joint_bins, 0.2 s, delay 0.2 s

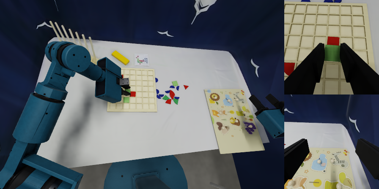R joints 69 -90 76 116 -31 -30 -152, 378 -429 129, 93 -2 -37, -2 -100 -1, 72. L joints -111 -101 116 -87 -31 93 58, 486 102 42, -2 -57 -82, -100 5 -1, 23. Camera 255 131 583, 35 -16 -92, -12 -99 12

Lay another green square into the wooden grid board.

128 128 128 128 128 128 128 255 128 127 128 128 129 128 128 72
